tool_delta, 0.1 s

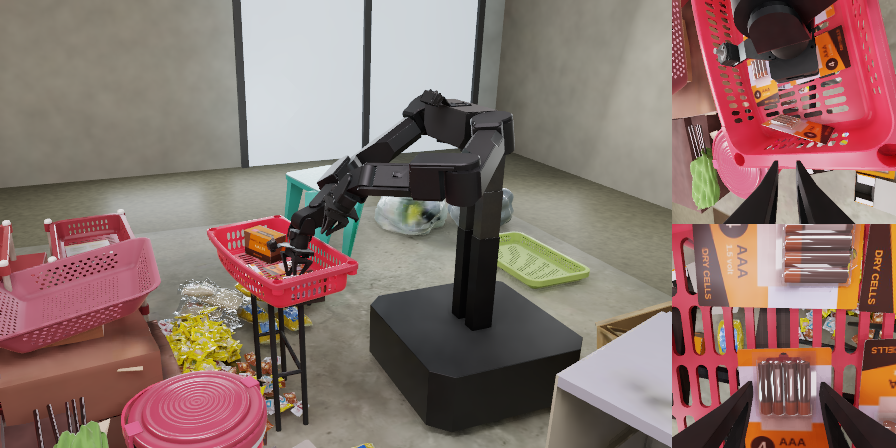R -134 788 1697, -20 96 -18, -50 6 86, 52. L -29 606 1602, -51 85 14, 84 46 27, 13. Camera 797, 0 34 94, 100 0 0

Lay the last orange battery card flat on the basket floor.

R504510473503502501502 L499495511498498487501
